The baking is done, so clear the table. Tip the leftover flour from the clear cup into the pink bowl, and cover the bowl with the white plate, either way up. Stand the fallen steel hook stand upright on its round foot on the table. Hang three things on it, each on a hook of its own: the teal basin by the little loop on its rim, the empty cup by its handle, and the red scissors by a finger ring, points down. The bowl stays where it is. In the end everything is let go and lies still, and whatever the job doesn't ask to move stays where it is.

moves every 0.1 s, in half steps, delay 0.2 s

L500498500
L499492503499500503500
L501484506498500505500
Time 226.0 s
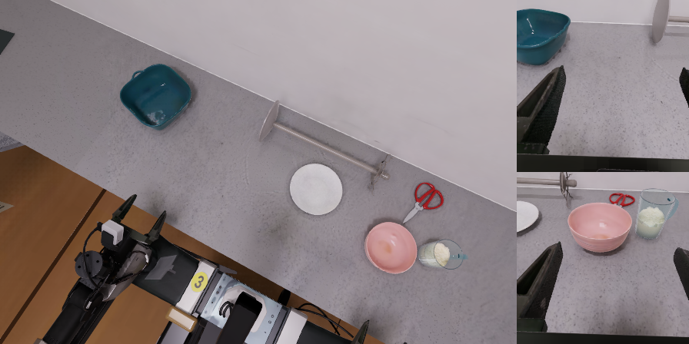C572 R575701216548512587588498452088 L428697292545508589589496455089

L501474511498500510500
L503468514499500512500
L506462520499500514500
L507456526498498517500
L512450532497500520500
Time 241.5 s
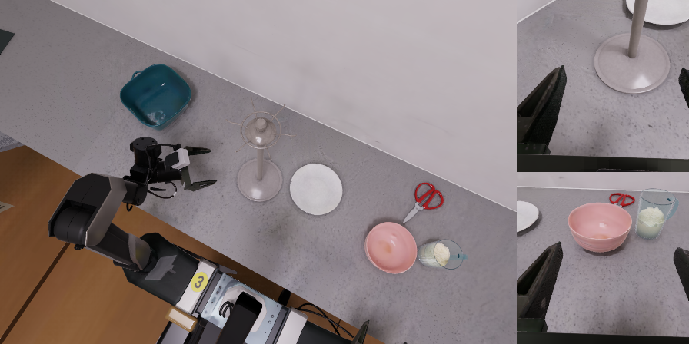C572 R575701216548512587588498452088 L466709323591533523524501403088

hold
R504498500498502505500
R508494498497506511500
R512490501495508516500
R516488501493512522500
R520488503489514526500
R524486503486518530500
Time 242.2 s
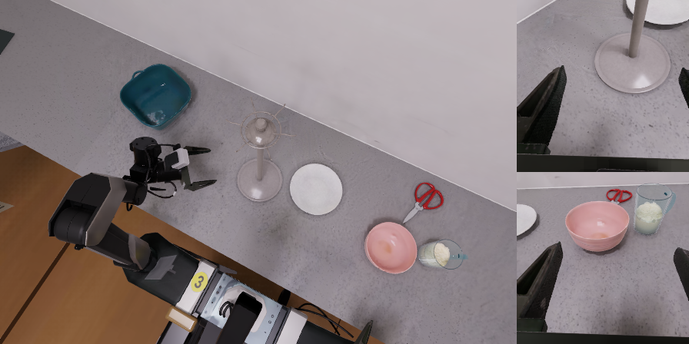C572 R577699216551517585585504448088 L465709323591533523524501403088

R529484507485520531500
R532484513485522533500
R534486518484526533500
R537486523481528533500
R544488524480534531500
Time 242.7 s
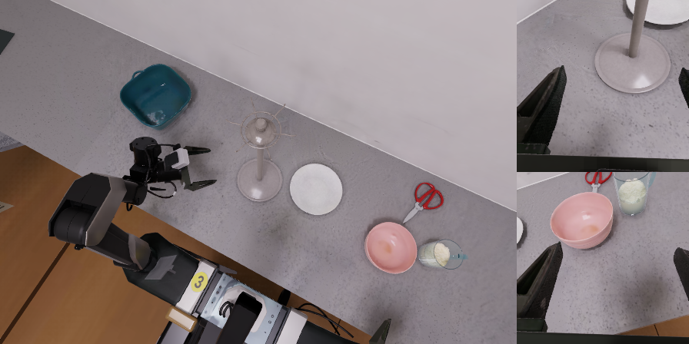C572 R584695217558537573571521433088 L465709323591533523524501403088

R549490528479538529500
R547496541477536526500
R547500550475536522500
R547508554476536519500
R547512559476536515500
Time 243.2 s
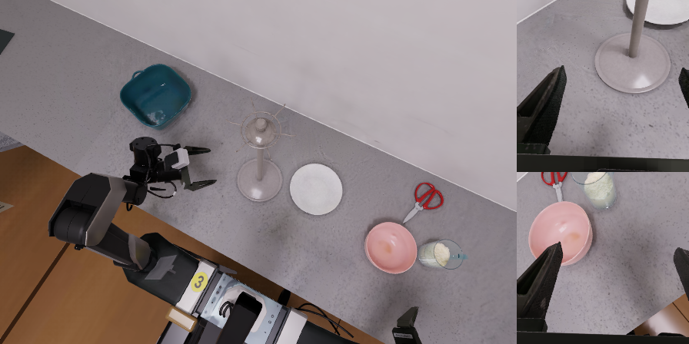C572 R595691222567558546539526412088 L465709323591533523524501403088

R548518561475538509500
R544524567475536504500
R542534571476534501500
R538540573478532496500
R536546572477528492500
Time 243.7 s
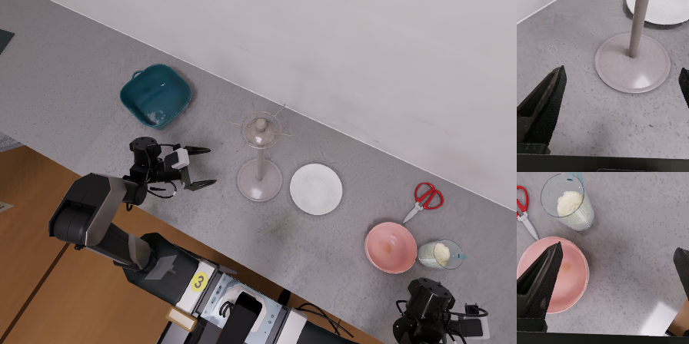C572 R606691234572568513504515401088 L465709323591533523524501403088

R531552572478524489500
R527556567480522488500
R521560566481518485500
R517562563483514484500
R515564558484512483500
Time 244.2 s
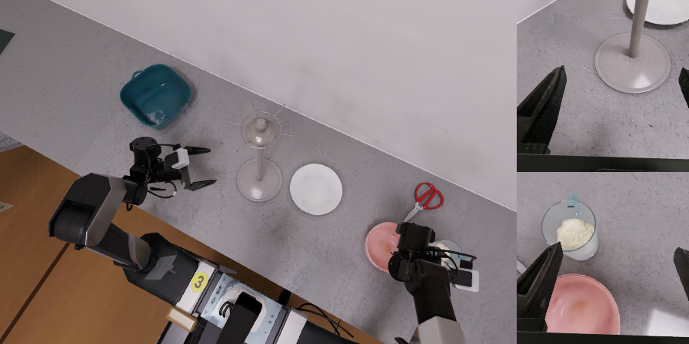C572 R614699249579560487480505402088 L465709323591533523524501403088

R511562551487510484500
R507558544488506486500
R504554538488504486500
R503546532491502487500
R501540527493500490500
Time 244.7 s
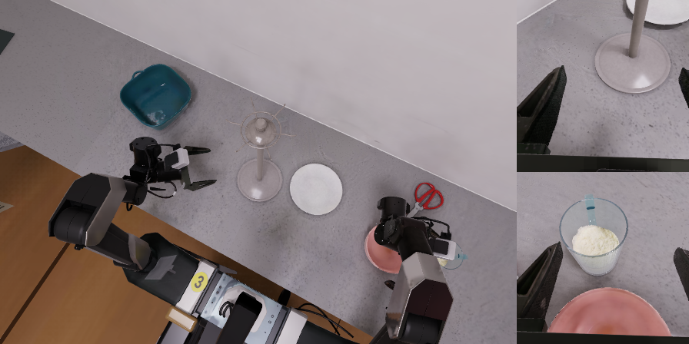C572 R618710261585546474470501404088 L465709323591533523524501403088

R500530518494500494500
R499520512
R498510505
R499504503
hold
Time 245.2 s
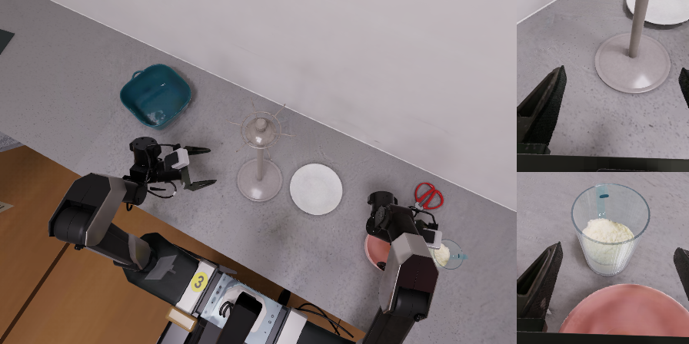C572 R618717265587539472470500405088 L465709323591533523524501403088

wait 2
R518512500
R538526496500502500500
R550532487
R551530482499506498500
R546528480
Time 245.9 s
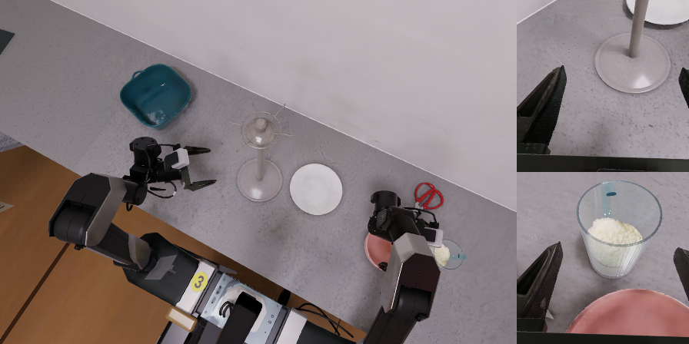C572 R622720266588540473470500404088 L465709323591533523524501403088

R543526479
R542524480
R542522480
R527512486503502501460
R512504489503504501460
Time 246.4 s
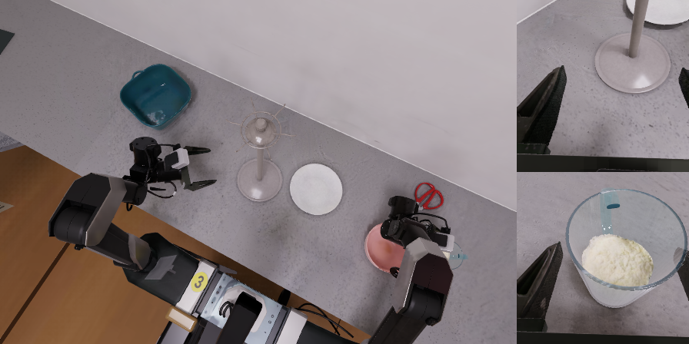C572 R633727263588538471469499405088 L465709323591533523524501403088

R503498496501502502460
R499500498500500500460
R500500500500500500460
R500476500
R502450499
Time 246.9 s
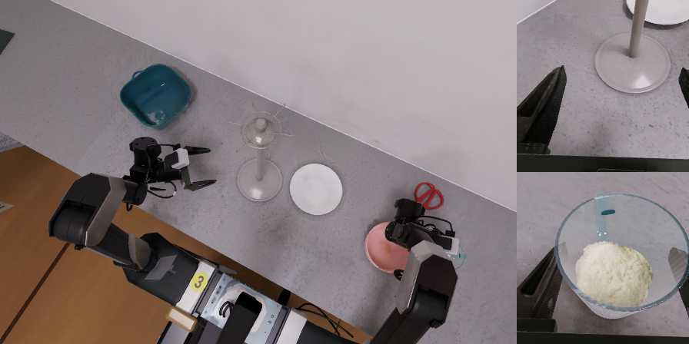C572 R635728262587539470468499405080 L465709323591533523524501403088

R501420502
R502398504505500497490
R502426504505500497490
R504462503504500495490
R502488499
